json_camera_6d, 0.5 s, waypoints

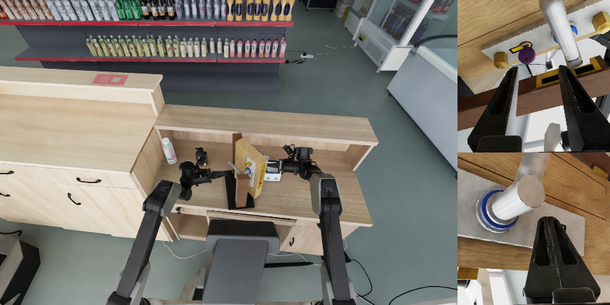R 188 60 1012, -91 -7 40, 39 19 90, 0. L -21 100 981, 97 -17 17, 10 -33 -94, 32. Camera 1013, 0 -65 -76
{"right": {"position": [0.188, 0.060, 1.012], "rotation": [0.135, -0.980, 0.145, 0.386, 0.187, 0.903], "gripper": 0.000}, "left": {"position": [-0.021, 0.100, 0.981], "rotation": [-0.217, -0.929, 0.301, 0.104, -0.328, -0.939], "gripper": 0.032}}

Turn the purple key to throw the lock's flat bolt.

{"right": {"position": [0.188, 0.061, 1.012], "rotation": [0.135, -0.980, 0.146, 0.387, 0.188, 0.903], "gripper": 0.000}, "left": {"position": [-0.025, 0.102, 0.987], "rotation": [-0.213, -0.763, 0.610, 0.019, -0.627, -0.779], "gripper": 0.032}}
